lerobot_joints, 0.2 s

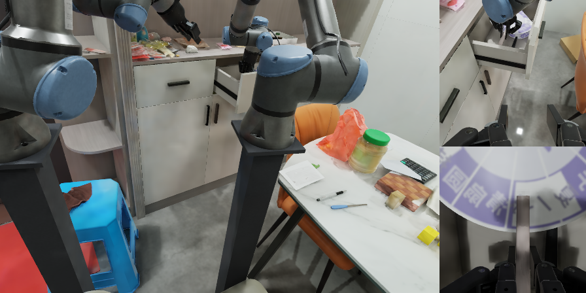R joints -95 -145 -83 -34 94 64, 733 -486 -118, 14 6 -99, -93 -34 -15, 16. L joints -116 -106 -128 8 70 20, 429 -155 155, 42 -60 -68, -82 -58 0, 42. Camera -565 -3 394, 78 -24 -57, -22 -97 11
{"right_j1.pos": -95.2, "right_j2.pos": -145.1, "right_j3.pos": -82.8, "right_j4.pos": -34.0, "right_j5.pos": 94.0, "right_j6.pos": 64.4, "right_grip.pos": 18, "left_j1.pos": -116.1, "left_j2.pos": -106.0, "left_j3.pos": -128.5, "left_j4.pos": 7.7, "left_j5.pos": 69.6, "left_j6.pos": 19.5, "left_grip.pos": 48}

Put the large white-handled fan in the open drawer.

{"right_j1.pos": -94.0, "right_j2.pos": -149.9, "right_j3.pos": -75.7, "right_j4.pos": -43.0, "right_j5.pos": 90.7, "right_j6.pos": 65.3, "right_grip.pos": 0, "left_j1.pos": -116.1, "left_j2.pos": -106.0, "left_j3.pos": -128.5, "left_j4.pos": 7.7, "left_j5.pos": 69.6, "left_j6.pos": 19.5, "left_grip.pos": 48}
